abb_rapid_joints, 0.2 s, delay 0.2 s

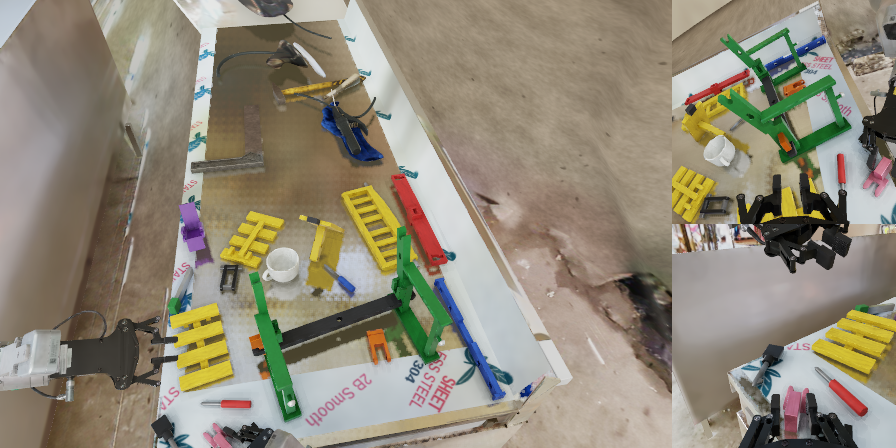R joints 28 18 -79 -108 35 13 -28, 331 201 20, 58 80 -17, 81 -59 0, 24. L joints -115 74 128 -81 -67 -31 -69, 430 264 140, 18 -90 -40, -92 0 -40, 18. Camera 121 71 694, 68 -10 -73, -15 -99 0
T_ROB_R: MoveAbsJ [27.8,17.9,-78.6,-108.1,35.0,12.9,-27.8], vmax, fine, tool0;
T_ROB_R: g_MoveTo 24.2;
T_ROB_L: MoveAbsJ [-115.5,74.3,128.5,-81.0,-66.8,-30.6,-69.4], vmax, fine, tool0;
T_ROB_L: g_MoveTo 17.7;

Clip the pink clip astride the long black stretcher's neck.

T_ROB_R: MoveAbsJ [28.0,17.5,-78.5,-107.8,35.2,13.0,-27.8], vmax, fine, tool0;
T_ROB_R: g_MoveTo 0.0;
T_ROB_L: g_MoveTo 17.1;
